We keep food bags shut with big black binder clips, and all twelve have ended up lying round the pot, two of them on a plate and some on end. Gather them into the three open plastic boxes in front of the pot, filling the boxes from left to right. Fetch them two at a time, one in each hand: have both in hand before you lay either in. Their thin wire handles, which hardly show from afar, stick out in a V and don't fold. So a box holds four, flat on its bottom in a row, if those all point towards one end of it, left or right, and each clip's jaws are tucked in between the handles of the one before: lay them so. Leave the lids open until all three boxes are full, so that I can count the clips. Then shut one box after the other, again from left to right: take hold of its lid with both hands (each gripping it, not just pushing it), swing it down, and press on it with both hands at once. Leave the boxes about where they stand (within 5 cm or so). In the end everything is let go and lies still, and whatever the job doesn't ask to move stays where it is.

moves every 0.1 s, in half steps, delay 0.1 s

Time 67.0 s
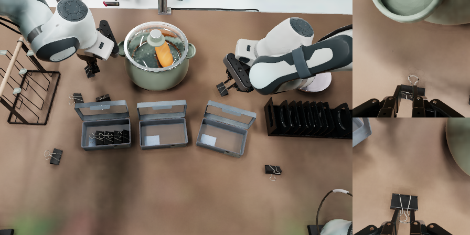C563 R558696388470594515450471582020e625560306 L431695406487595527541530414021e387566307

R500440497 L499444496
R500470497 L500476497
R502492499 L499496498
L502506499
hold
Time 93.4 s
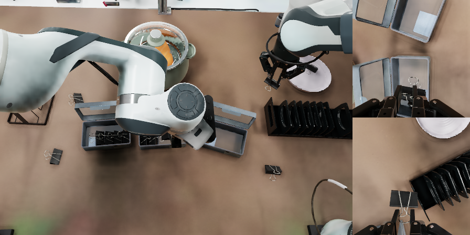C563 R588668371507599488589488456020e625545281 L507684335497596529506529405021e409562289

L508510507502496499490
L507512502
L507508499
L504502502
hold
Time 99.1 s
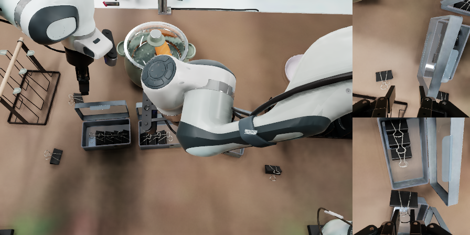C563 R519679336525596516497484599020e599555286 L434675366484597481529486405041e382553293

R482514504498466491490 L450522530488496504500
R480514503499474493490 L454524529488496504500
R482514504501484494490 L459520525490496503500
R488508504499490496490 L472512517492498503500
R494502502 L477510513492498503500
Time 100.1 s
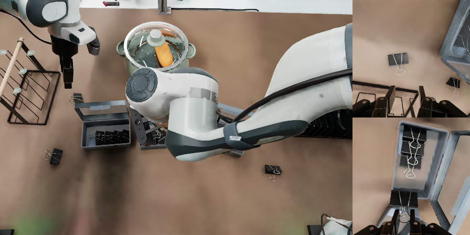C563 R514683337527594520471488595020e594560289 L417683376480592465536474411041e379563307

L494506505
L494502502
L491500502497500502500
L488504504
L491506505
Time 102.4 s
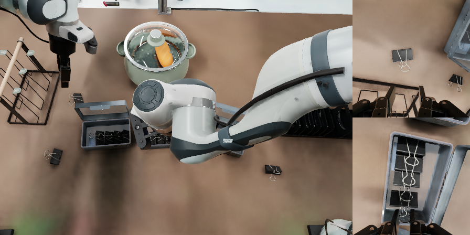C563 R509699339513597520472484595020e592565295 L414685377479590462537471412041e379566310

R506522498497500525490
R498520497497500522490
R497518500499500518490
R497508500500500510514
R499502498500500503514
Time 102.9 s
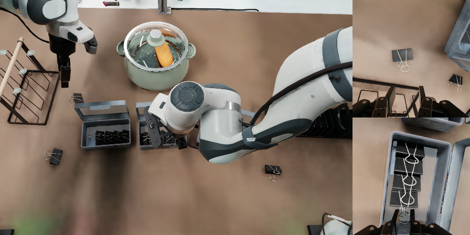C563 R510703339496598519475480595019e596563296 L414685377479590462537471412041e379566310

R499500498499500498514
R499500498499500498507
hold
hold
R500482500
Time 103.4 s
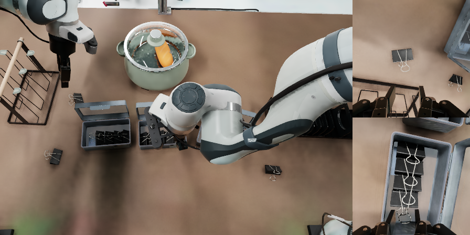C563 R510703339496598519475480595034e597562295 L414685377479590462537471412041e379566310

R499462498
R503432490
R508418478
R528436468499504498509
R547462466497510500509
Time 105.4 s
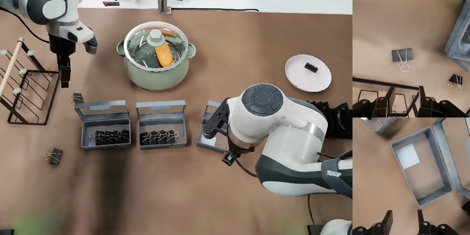C563 R556686316513599507565486575043e621541260 L414685377479590462537471412041e379566310

R560498476502538496500
R560498476502536496500
R560500476502536496500
R560500476503536495500
R558498480503534495500
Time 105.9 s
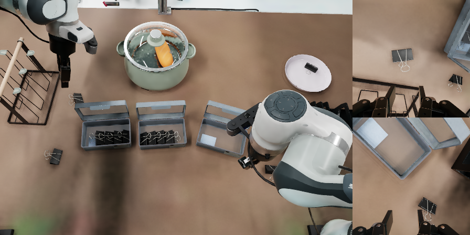C563 R574686309519598503588481544043e626540249 L414685377479590462537471412041e379566310

R533498487503520498500
R523498490503522498500
R525500490503532495500
R530500489504536492500
R525498490505536493500
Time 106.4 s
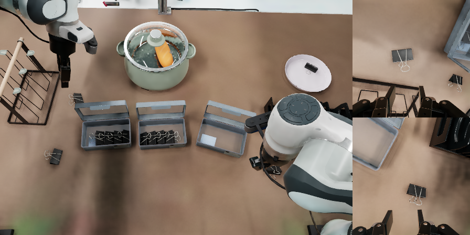C563 R582685306524597499596476518043e629541243 L414685377479590462537471412041e379566310

R521498491505530493500
R519498492506524495500
R515500493505520496500
R515500493503514498500
R515500496502510496500
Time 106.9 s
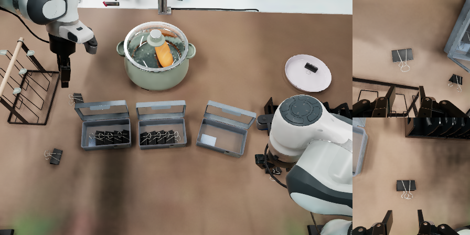C563 R586685304527596497596472497043e629541240 L414685377479590462537471412041e379566310

R515500496503510498500
R512500496502508499500
R509498498
hold
hold
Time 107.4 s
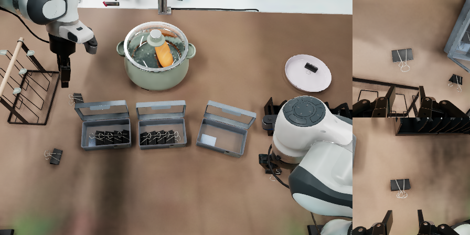C563 R589685303529596497595471491043e629541240 L414685377479590462537471412041e379567310

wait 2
R505514506 L505520496497500500500
R509530511 L511540491
R511550514 L512560493
R508554514502498499500 L509562495503498500500
R506550511 L500550497
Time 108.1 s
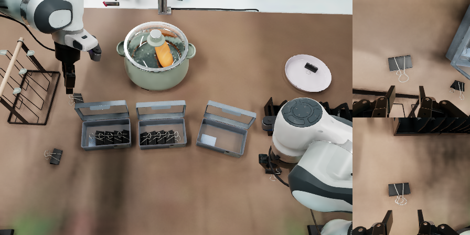C563 R591692305529596496595471491043e626541246 L416694375480590460538470412041e380570313

R503544508 L498542497
R502538503 L499532498501500502460
R501532502 L499528498501502502460
R498526501500498500460 L498516501500502500461
R498522501500498500460 L500506503500500500471
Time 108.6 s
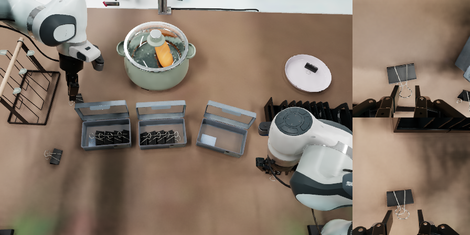C563 R592702306529596497595471492042e622541260 L415703374480590461538470412025e380573315

R498512501501500502460 L500502503500500500477
R498504501501500502469 L501502502500500500478
R499500498500500500478 L501502502500500500478
R499502498500500500479
R499502498500500500479 L501486502
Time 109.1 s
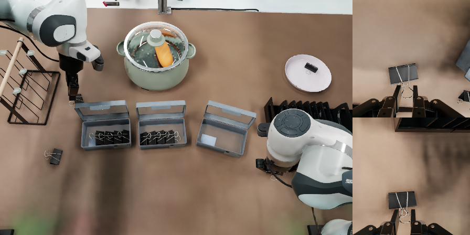C563 R592704306529596497595471492022e621542264 L415703374480590461538471412022e380573315

R499502498500500500479 L501470502
R499486498 L500442500
R499472498 L499430498
R500472500 L498452497
R500458497 L498464497
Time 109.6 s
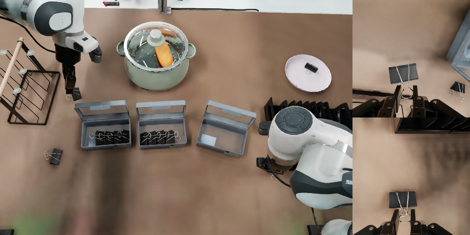C563 R592701306529596497595471492021e622541259 L416692375479590461538471412022e380569311

R500440497 L500462497
R500440500 L499464498
R502466496 L499482498
R503492498 L499508498
R501488502 L500506500
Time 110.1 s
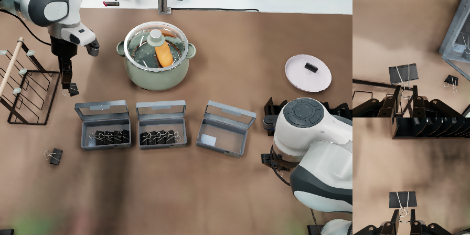C563 R592690306529596497595471492021e627541243 L416685374479590461538470412022e379566309

R498482501
R499482498
R500486500
R500492500
R500496500
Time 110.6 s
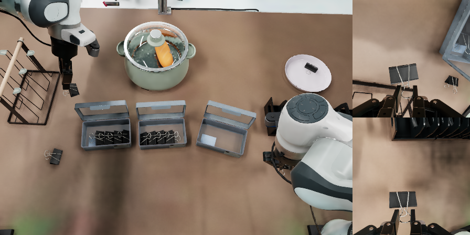C563 R592687306529596497595471492021e628541240 L415686374480590461538470413022e379566309

hold
hold
R482496509498492501490 L517488499503498500490
R463496521498484504490 L536476497503496500490
R448498531498474504490 L553464493504490502490
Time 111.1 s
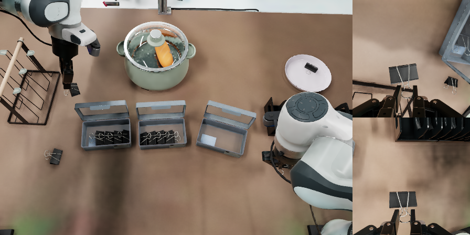C563 R590686307528596498596472496021e628541241 L418684374480590462539471412022e380565309

R446502535497466505490 L556464494505484503490
R444500536497466505490 L556466494510478503490
R443498535497466505490 L557466491510474503490
R443498535498464504490 L557468488511472501490
R445500533498464504490 L557470488510472503490
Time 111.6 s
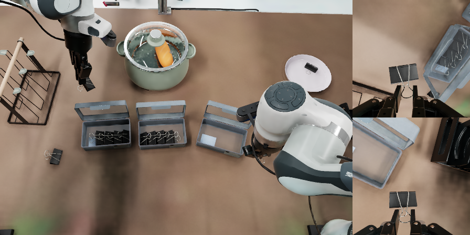C563 R573685317523597504592477531021e624541254 L434674373485593466558480421021e384562304

R444500532500464503490 L558472487510470503490
R442500533500464503490 L560472486510470503490
R442500533500464503490 L559476484510472500490
R442502533500462503490 L558476483510472500490
R442504533501462502490 L544484485507478499490
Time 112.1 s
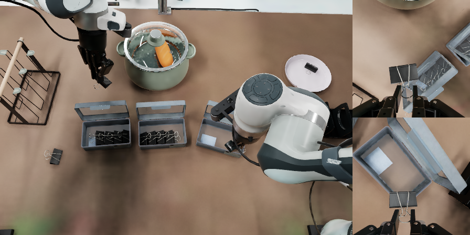C563 R560685325518598510578480559021e620542263 L448667369492595471576487436021e386559300

R445506531501466502490 L530490489503486500490
R468504520501480502490 L512498496500492500490
R477504516501478502490 L515498496502492499490
R472504517503468500490 L523494494503490500490
R477504510501480502490 L518494494503494500490
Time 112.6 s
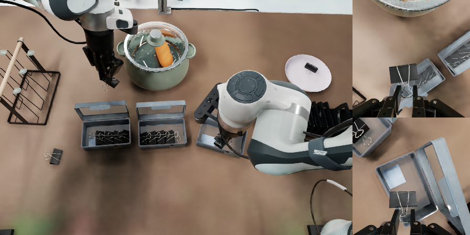C563 R550685331513598516559479578021e617544271 L455665367495596473583489445021e387558298

R482506509500480500490 L512496496503494500490
R481502512502468499490 L510496497503492500490
R477504513503466500490 L509498495
R480506510503472500490 L506498495
R486504508503478500490
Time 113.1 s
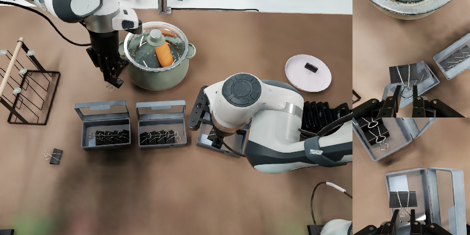C563 R544686333509598520536478590021e616545274 L458664366495597475585491448021e388557296

R487502510502484499490
R486504511500490500490
R485504510500490500490
R488504507502492499490
R492502503
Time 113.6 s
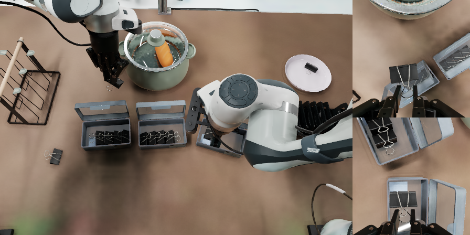C563 R541686335507597522524477594021e615546277 L458664366496597475585491449021e388557296

hold
hold
hold
R499516506500498503490
R499530508500496503490
R499542511500496500490
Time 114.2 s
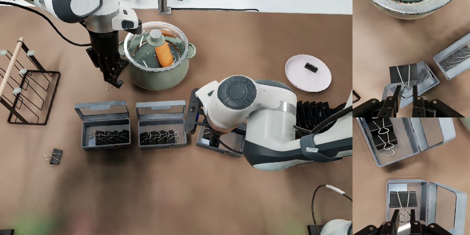C563 R541688336507597523523476594021e614547279 L458664366496597475585491449021e388557296

R496540511500496500490
R493534508
R498534504
R497530500
R494526502
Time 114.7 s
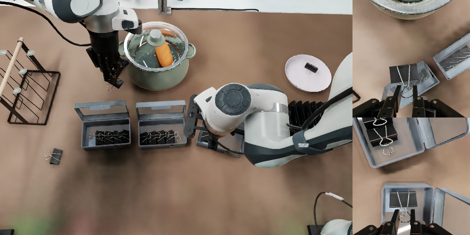C563 R540698338506597522521477595020e611551287 L458664366496597475585491449021e388557296

R492522503
R492518503
R487512503
R485506504
R490504503500500500514
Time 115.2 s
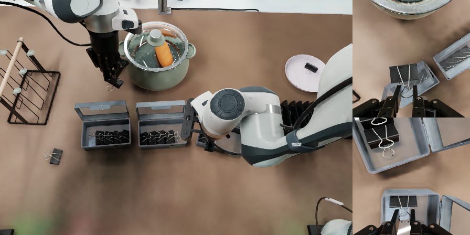C563 R538703338506597523521477595020e608554291 L458664366496597475585491449021e388557296

R498504501500500500513
R502504499500500500513 L518498491500496500490
R500502500500500500507 L538496480502492499490
L556492471504484499490
L556492468506476501490
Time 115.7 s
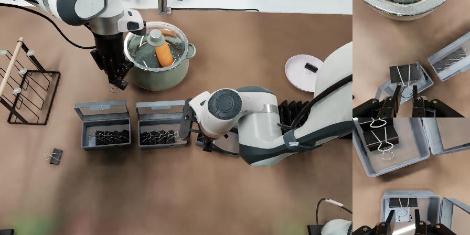C563 R538704339506597523520477595034e608555292 L464663363497597476588491453021e390557295

R499478498 L555494469507472499490
R499458498 L558496470507470499490
R501436489500500500509 L550496473506472498490
R505432481500500500509 L544496475503476498490
R504438479500498500507 L535498480503480498490
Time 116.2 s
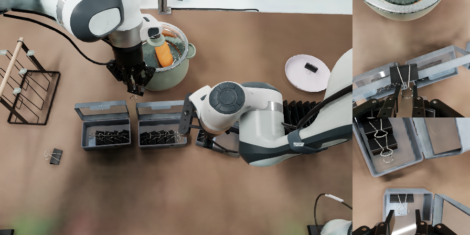C563 R537694338505597523521476595039e611551286 L478662355504598482597492477021e393555291

R519440488499502498500 L538500480504480499490
R535444493497504500500 L544500478504478499490
R539450497497504500500 L538498480502482499490
R543456499497510502500 L544500481503478498490
R548460506497518502500 L554502478505470496490
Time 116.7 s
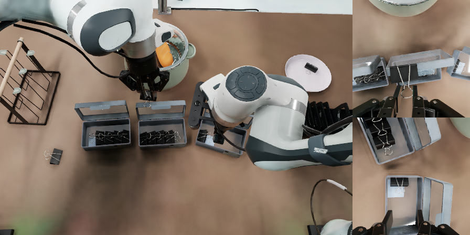C563 R543680336506597522525477594043e618544270 L489661350508599486600491496021e395555288

R558462518497522502500 L565508469505470496490
R556468519496524501500 L560510473503470498490
R555480525494526502500 L558512483502470496490
R559484533495526504500 L561514480503470495490
R558490535497526502500 L562518479503470495490
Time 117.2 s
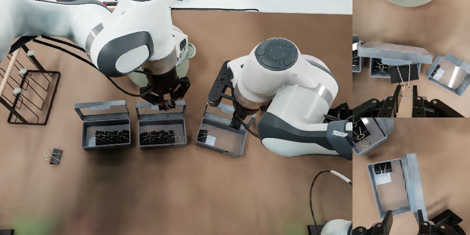C563 R557671342508598517547481586043e622541261 L505663343516598492596487525021e400556287

R556496535496526501500 L561522480502470496490
R553500538496528501500 L558524487501470494490
R551502542496528501500 L560526489501470494490
R551506542496526501500 L560530489501470494490
R549506540497526500500 L560532489501470494490
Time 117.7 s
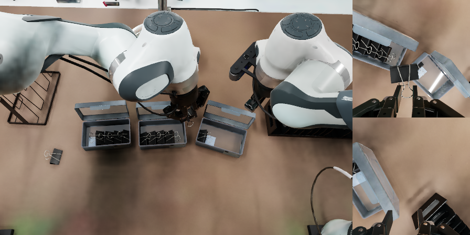C563 R573671354511599511570485570043e624541264 L522670337523597499582481554021e408561287

R551508542497526500500 L559534491501470492490
R549508543497526500500 L557536491501470492490
R550510544497528500500 L555538492498470491490
R550510544499528498500 L556540494498470491490
R547508540499524498500 L548534500498472491490
